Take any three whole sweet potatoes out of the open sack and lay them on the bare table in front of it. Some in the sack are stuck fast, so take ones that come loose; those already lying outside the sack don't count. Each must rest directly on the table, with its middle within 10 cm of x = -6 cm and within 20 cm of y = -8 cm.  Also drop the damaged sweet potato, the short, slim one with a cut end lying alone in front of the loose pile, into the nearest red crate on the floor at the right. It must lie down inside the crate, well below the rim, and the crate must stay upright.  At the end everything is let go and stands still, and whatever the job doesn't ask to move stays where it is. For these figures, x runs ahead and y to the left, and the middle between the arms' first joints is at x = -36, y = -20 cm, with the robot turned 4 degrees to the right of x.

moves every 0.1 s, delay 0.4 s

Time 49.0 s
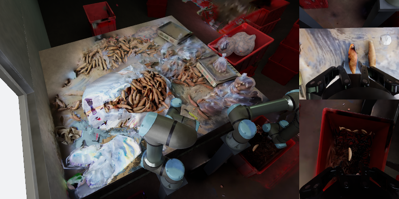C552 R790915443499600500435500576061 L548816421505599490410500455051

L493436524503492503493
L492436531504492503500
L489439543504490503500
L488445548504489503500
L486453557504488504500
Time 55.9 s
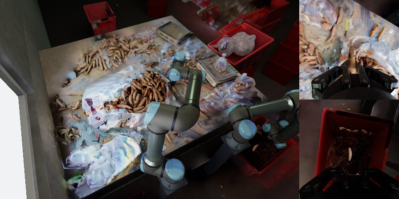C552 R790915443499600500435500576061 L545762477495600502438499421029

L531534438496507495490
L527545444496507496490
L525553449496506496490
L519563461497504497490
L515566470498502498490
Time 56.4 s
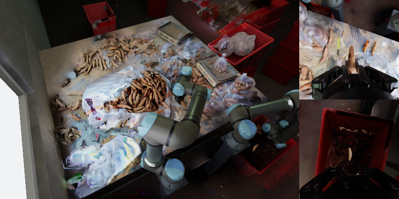C552 R790915443499600500435500576061 L559771450503600496430500428029

L508564482
L505559488
L502548495
L501541497
L500528498
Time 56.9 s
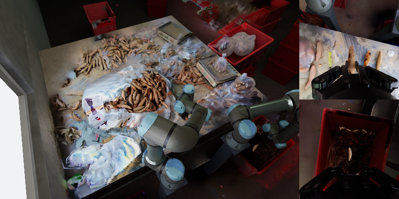C552 R790915443499600500435500576061 L568796432507599492425500434029

L500522498
L500511499500500500520
L500507499500500500520
L500502499500500500520
L500502499499500500512
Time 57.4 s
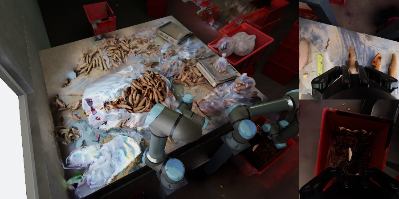C552 R790915443499600500435500576061 L569815430507599492425500434029

L500502499
hold
hold
hold
L499489500
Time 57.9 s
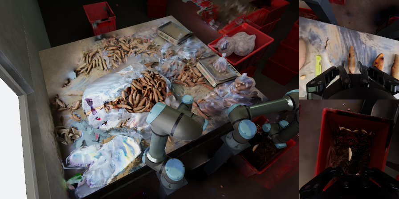C552 R790915443499600500435500576061 L569817430507599492425500434049

L499477499
L498459500
L497451500
L492440501
L489434500
L486436499
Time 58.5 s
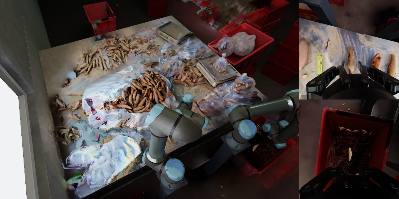C552 R790915443499600500435500576061 L569810429507599491425499434049

L486443499
L486456499
L487463500
L492480500
L497491500
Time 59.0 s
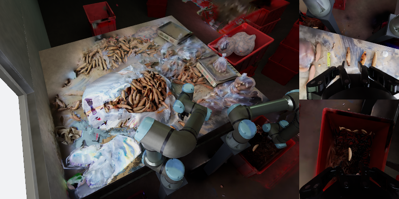C552 R790915443499600500435500576061 L564784429507599491425499434049

hold
hold
hold
hold
hold
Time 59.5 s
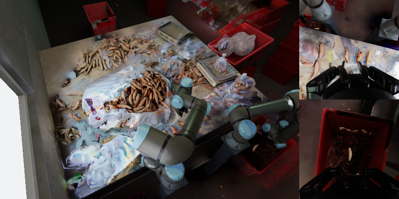C552 R790915443499600500435500576061 L561775429508599491425500434049

hold
hold
hold
hold
hold
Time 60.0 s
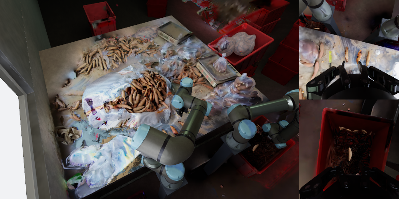C552 R790915443499600500435500576061 L561774429508599491425500434049

hold
hold
hold
hold
hold
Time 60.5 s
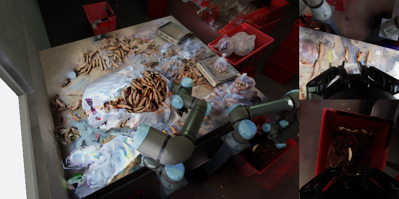C552 R790915443499600500435500576061 L561774429508599491425500434049

done
